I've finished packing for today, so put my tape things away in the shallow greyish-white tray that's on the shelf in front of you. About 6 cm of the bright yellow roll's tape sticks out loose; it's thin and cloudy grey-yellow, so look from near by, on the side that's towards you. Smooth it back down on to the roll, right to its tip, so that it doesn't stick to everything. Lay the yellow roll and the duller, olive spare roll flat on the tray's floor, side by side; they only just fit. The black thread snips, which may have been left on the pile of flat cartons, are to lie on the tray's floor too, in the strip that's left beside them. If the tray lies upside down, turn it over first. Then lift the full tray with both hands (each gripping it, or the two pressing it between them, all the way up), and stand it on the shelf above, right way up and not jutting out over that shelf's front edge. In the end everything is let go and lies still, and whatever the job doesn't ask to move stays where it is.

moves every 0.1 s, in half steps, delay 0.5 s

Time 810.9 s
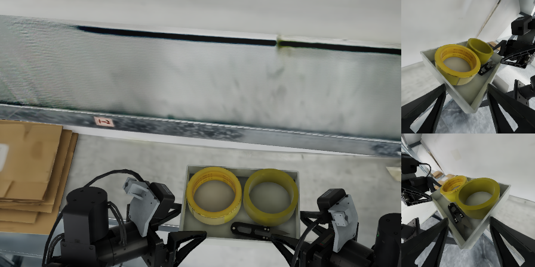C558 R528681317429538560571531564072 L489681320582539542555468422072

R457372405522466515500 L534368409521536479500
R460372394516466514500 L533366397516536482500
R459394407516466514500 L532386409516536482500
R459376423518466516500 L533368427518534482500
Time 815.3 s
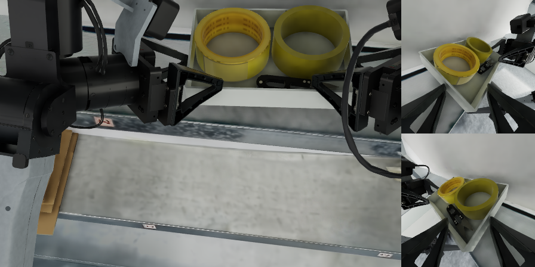C558 R535607339433539563574531560072 L497608341583539540553468422072

R436460442510458517500 L548468453508540483500
R436460442510458517500 L548468453510540483500
R436460442510458517500 L546468454510540483500
R438458442510458517500 L546468452510540483500
R436466440514464516500 L548480463508544483500
R433472438516470516500 L545492474508550481500
R435486434512470515500 L544498466510548483500
R436488428510468515500 L542494452512544482500
R436474430512464515500 L541478444516540482500
R435472434510462515500 L539468442516536482500
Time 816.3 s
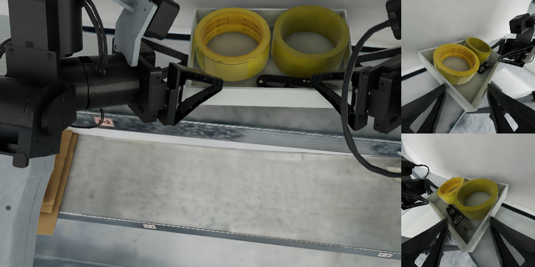C558 R535608340433538563574531560072 L497608341583539540553468422072

R433470438510460515500 L537464445516536482500
R434472440508460515500 L537468447514534482500
R434474444508460515500 L538468449514534482500
R434470442508462515500 L537468447510534483500
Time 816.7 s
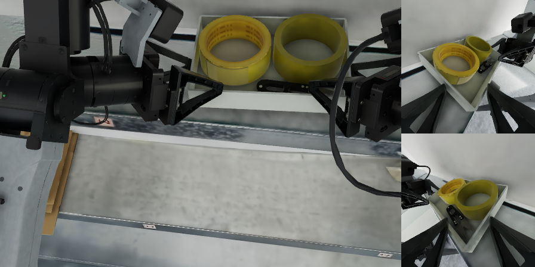C558 R535613341436538567577530557072 L497615344585540535549466420072

R436470442508462515500 L538472449508534483500
R436470442508462515500 L540476450506534483500
R436474444506462513500 L540482452502532484500
R436474444504462514500 L538480453502532484500
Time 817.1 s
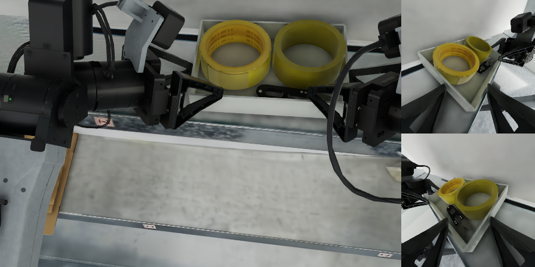C558 R535616341436538566577530557072 L497617344585540535549467419072

R436474444504462514500 L538480453502532484500
R436474444504462514500 L540480454502532484500
R436474444504462514500 L540480454500532484500
R436474444504462514500 L540480452500532484500
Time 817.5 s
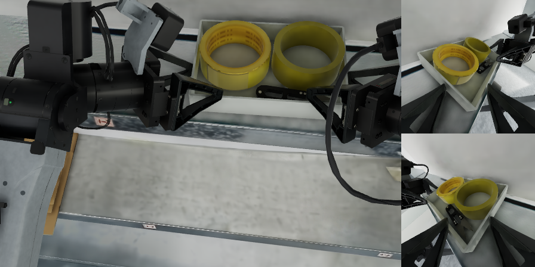C558 R535617341436538567577530557072 L497617344585539535548468418072

R436474444504462514500 L538480455500532484500
R436474444504462514500 L540480454500532484500
R436474444504462514500 L540480454500532484500
R452476458502464512500 L535482457498524486500
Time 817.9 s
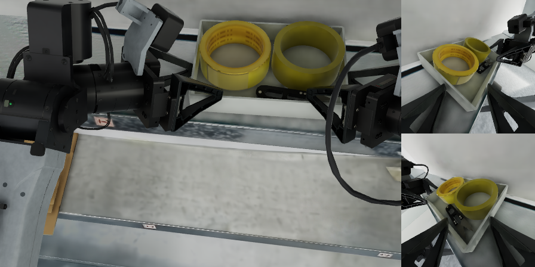C558 R535617341436538567577530557072 L497617344585539535548469418072

R468480472501466510500 L531486462499514490500
R481484480499466510500 L526488468497506492500
R492490489499470508500 L519490477496496497500
R505492493501478504500 L503490496496494499500
R518492500502490500500 L486490516498492500500
R528488496506494499500 L472490518
R537484491508496499500 L462484519
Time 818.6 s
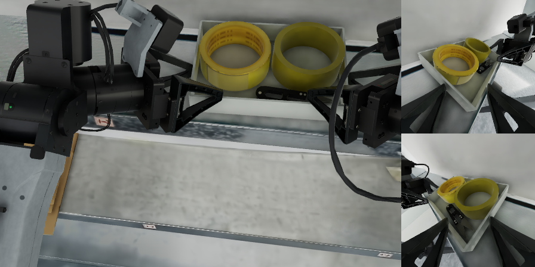C558 R536617341434539564575532558072 L497617344585538536549469418072

R541472487510496497500 L458474516506498499500
R536460481510496497500 L461464509508500499500
R519448457516494496500 L473454479514504498500
R503442435520492497500 L480448454516504498500
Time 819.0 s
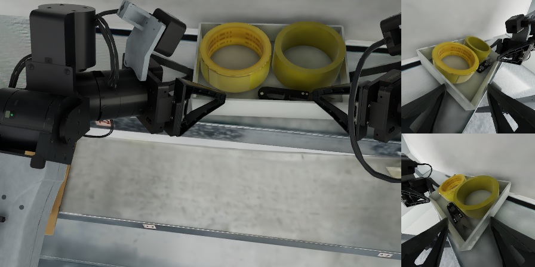C558 R537618341428540558570536562072 L498617343583540538552466422072

R496440424520492497500 L484446442518504498500
R492436422522494497500 L486438439522504497500
R491440429520494499500 L488444443520504497500
R487450435516494500500 L490458453514504498500
